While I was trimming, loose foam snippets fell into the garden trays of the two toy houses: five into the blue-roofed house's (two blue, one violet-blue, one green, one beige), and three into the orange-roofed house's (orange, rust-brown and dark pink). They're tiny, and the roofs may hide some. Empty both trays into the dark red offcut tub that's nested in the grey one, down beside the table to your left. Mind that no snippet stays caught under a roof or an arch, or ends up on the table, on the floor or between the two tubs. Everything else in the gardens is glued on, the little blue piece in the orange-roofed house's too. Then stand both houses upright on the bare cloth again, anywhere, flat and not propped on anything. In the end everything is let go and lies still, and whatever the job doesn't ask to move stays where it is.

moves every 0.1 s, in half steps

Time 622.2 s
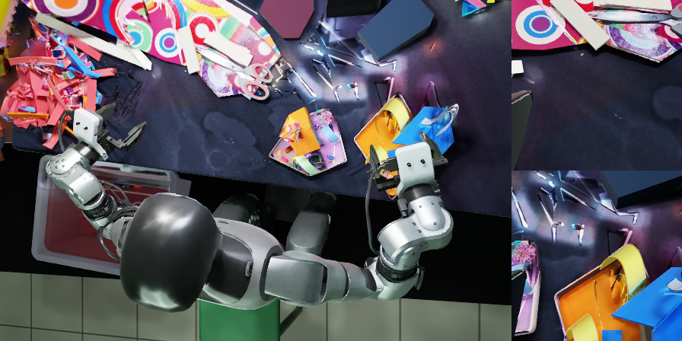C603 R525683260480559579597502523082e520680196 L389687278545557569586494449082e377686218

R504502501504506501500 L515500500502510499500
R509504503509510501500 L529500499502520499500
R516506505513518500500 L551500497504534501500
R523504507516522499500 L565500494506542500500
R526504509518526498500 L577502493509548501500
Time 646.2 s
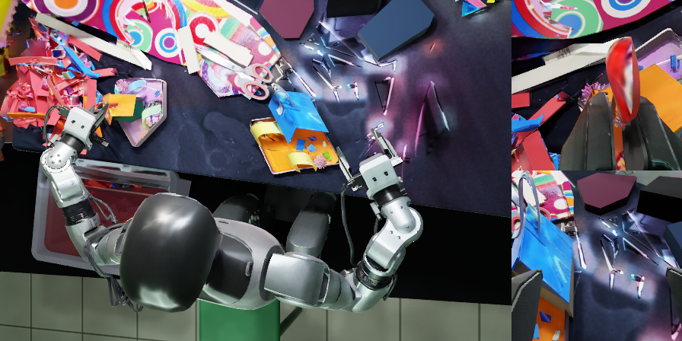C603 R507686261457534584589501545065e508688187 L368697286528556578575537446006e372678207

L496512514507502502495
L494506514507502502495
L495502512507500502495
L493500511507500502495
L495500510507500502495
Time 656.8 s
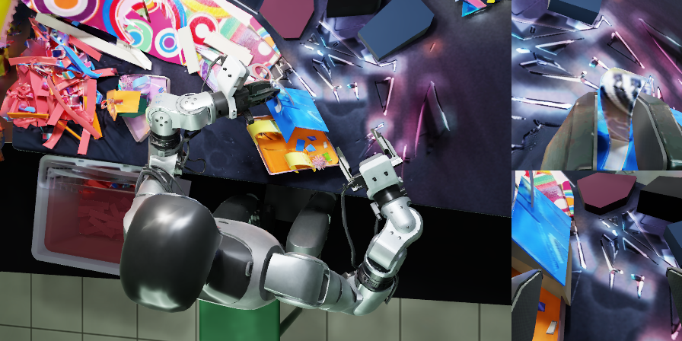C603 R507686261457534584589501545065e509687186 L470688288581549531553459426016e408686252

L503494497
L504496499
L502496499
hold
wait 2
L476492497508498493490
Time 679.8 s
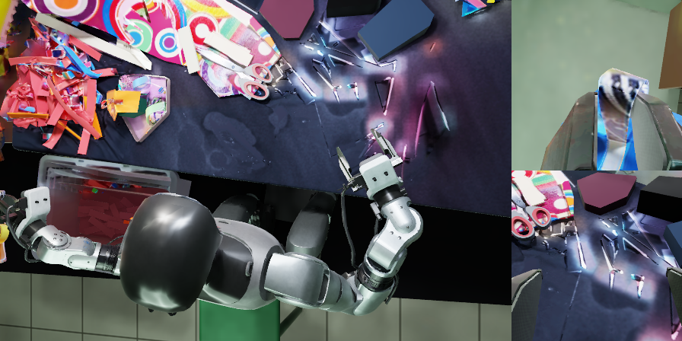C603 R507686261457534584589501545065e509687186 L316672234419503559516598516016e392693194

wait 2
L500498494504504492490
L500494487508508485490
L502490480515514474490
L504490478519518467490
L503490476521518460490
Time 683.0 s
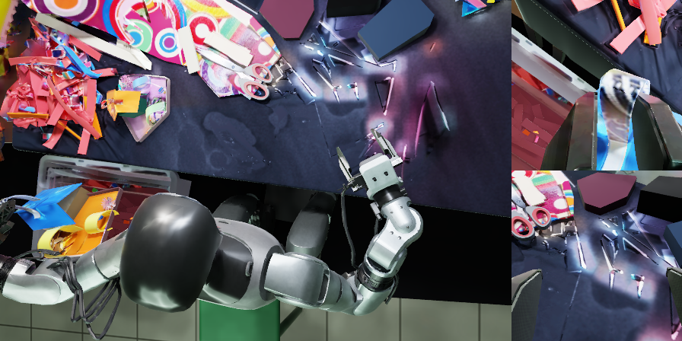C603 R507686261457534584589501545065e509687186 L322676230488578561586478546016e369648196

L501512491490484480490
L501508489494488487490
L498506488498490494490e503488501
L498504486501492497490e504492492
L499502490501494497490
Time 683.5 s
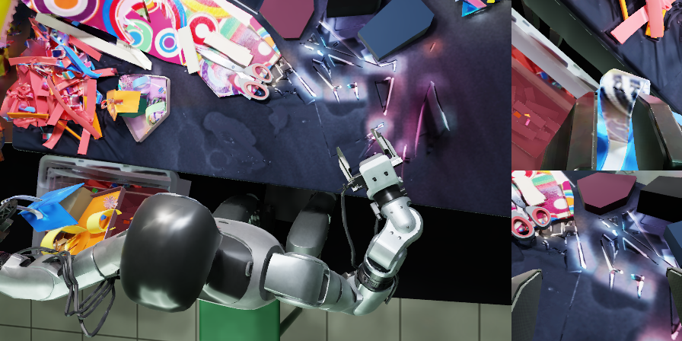C603 R507686261457534584589501545065e509687186 L322677230490581557582474551016e369645199

L500500494
L499500490
L500500492
L498500494
hold
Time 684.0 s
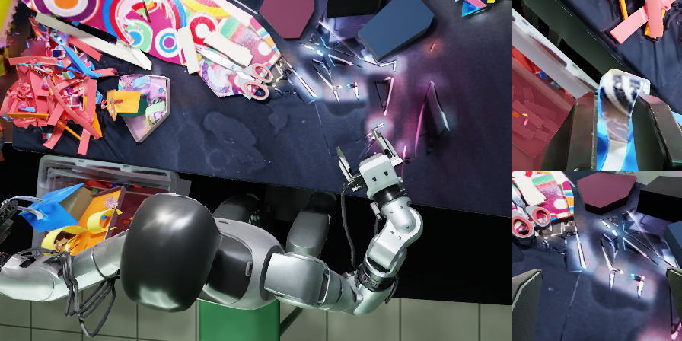C603 R507686261457534584589501545065e509687186 L322677229490581557581474552016e369645198

hold
hold
hold
L518500511508508500490
L536498520516514497490
L558496539524524497490
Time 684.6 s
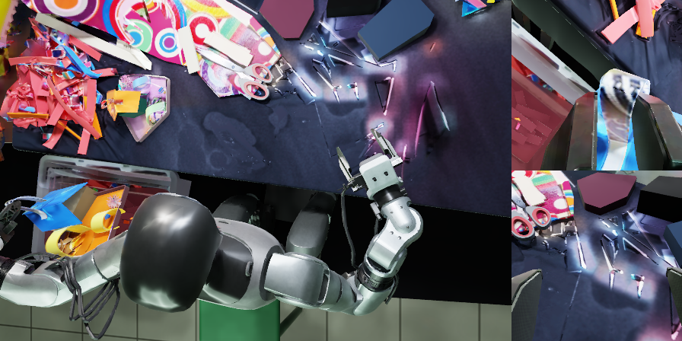C603 R507686261457534584589501545065e509687186 L325678230493578562583470548016e370647195

L570494550526530496490
L559494542520524498490
L563492541518524498490
L567492542520526498490
L567492540520526498490e512520477
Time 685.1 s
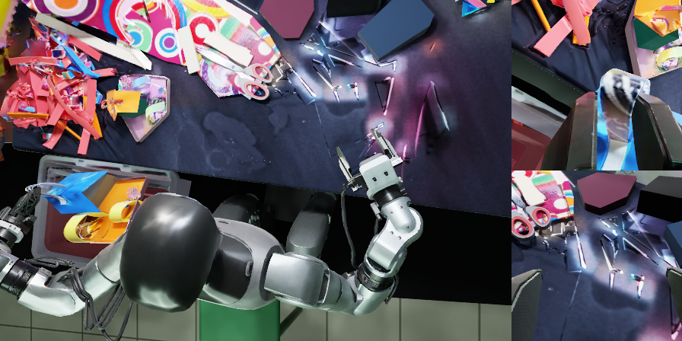C603 R507686261457534584589501545065e509687186 L339677238507567574588461527016e372654189

L569490541519528500490e511518482
L574490544519530500490
L574490542519528500490
L576490541519526500490
Re504492492 L576488541520526502490
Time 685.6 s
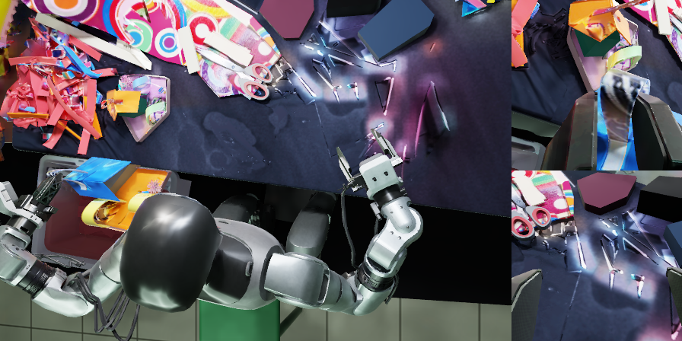C603 R507686261457534584589501545065e509687186 L354676246522556580591458504016e374660186

Re506492492 L575488540520528502490
L574490538518528503490
L577490539519526500490
L581492540519526500490e502528508
L583492537519526500490e502522508
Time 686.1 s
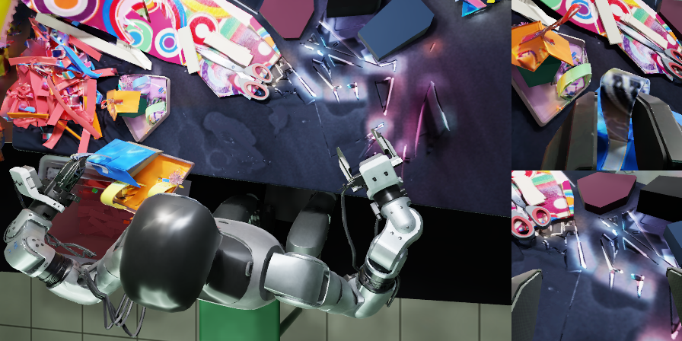C603 R507686261457534584589501545065e510686185 L369675255537545581590460482016e375669189

L583490539519528500490
L584488541521528500490
L559492528513520500490
R497502497497498499500 L560494525513518500490
R494502495496496499500 L566494530513518500490e498512513
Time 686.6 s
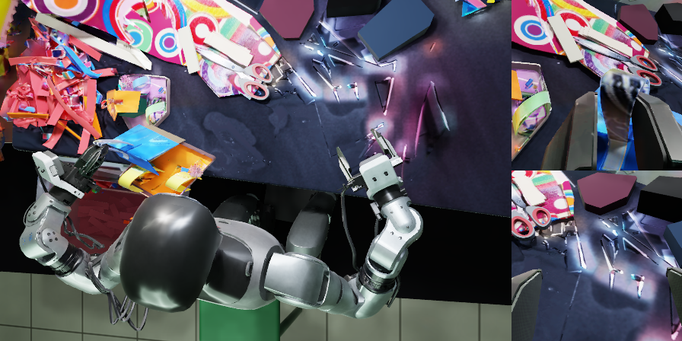C603 R507686261457534583589501546065e510686185 L383674262549536579585463464016e375674192

R490500495494494500500 L585492537518524498490e498516520
R492500496494494500500 L563492527512518498490
R488498495494492500500 L563490527514520498490
R486498494494490500500 L568490529515520500490
R483498493492488500500e519480500 L582488535518524498490
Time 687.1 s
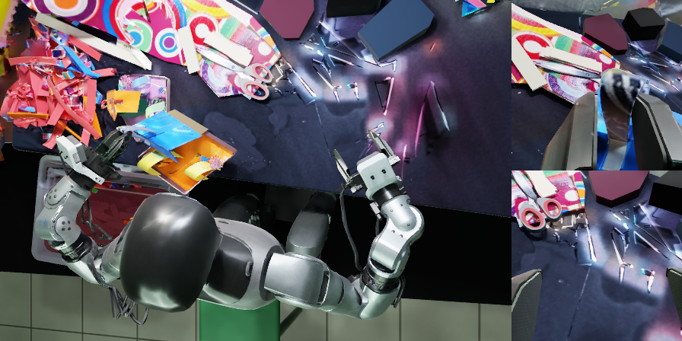C603 R505686260453538579586503550065e512684185 L397672268560528575579466449016e374677197

R487498493494490500500e516482499 L562492525512518498490
R486498494492490500500 L562494523510516499490
R488498495492492500500 L569494527512518498490
R485498492489490499500 L585490532514522498490
R487500493492492500500 L563494522510516499490
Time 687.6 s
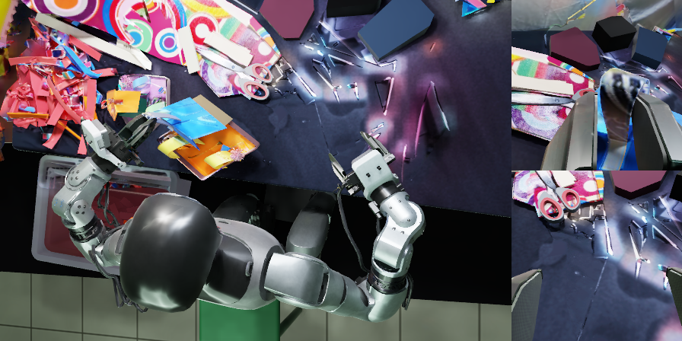C603 R502686259447544573583506556065e516681186 L411672274570521569571469437016e374681206

R487498493492492500500 L563496520508516500490
R487498493491490499500 L570494522510518499490
R485498492491488499500 L582490529512520498490
R487500493494492500500 L559496521508514500490
R487498493494492500500 L560498519504514501490
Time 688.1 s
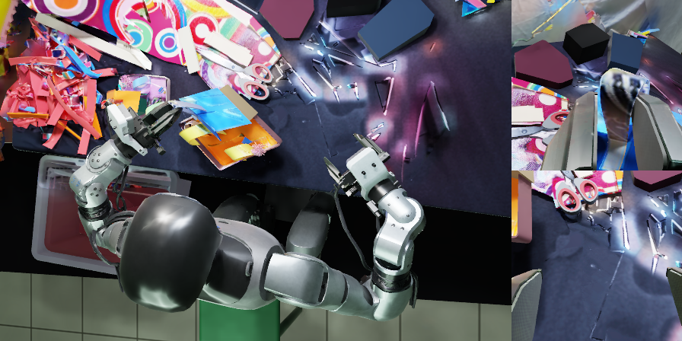C603 R499686258443548567579509561065e518678188 L425671279578517561563471428016e374683216

R486498494491490499500 L568498523504514501490
R483498493491488497500 L582494529506518500490
R487500493493492498500e514480504 L558498520504512501490
R487498493493492498500e514480504 L556512518492510502490
R486496494491490497500 L561520521485510505490
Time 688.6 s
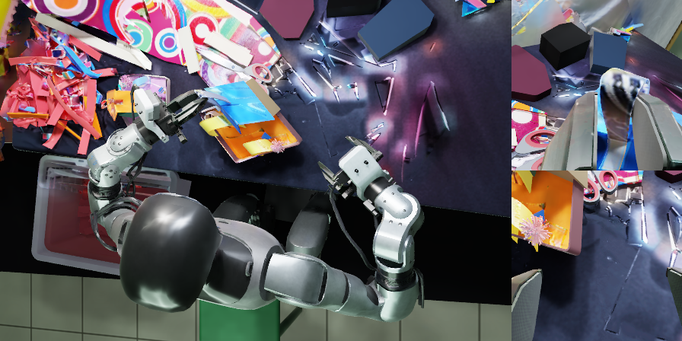C603 R496685256439553559574512567065e521675189 L438672284583518553556471422016e377683228

R486496494491490497500 L574522523480512504490
R484500490489490497500 L573538519473510506490e543504570
R482500491489488497500 L570548516467508508490
R483498493491488497500 L556542512471508509490
R485498492490490495500 L555544508477508513490
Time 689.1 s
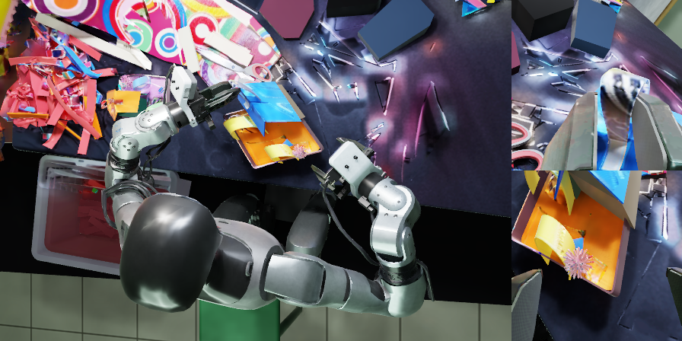C603 R492685255436559549568515572065e524671193 L452681288584532543553458427016e385684242

R487500492490490495500 L559544507479508515490
R484498490490490495500 L566546505481508514490
R490500495493494498500 L561546500488508514490e554510531
R495500497 L552538499497510511490e548510521
Re503488497 L540524502505508511490
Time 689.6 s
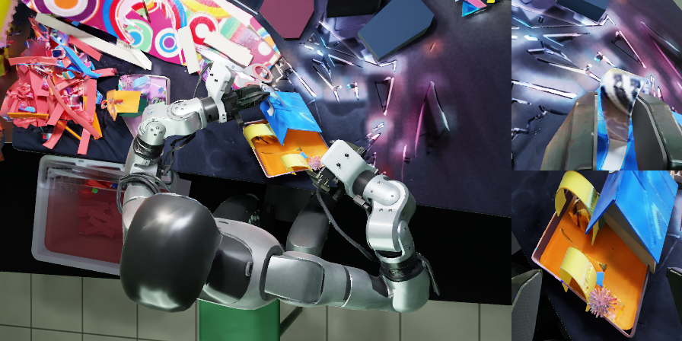C603 R490685253434563542564517575065e526669195 L464693287583545533553453430016e395686247

Re503486497 L533514504507508510490
R503496501 L530504501508508506490
R504496505 L526500502508506504490
R503496503 L522496504507504502490
R503498501 L518486505508504500490
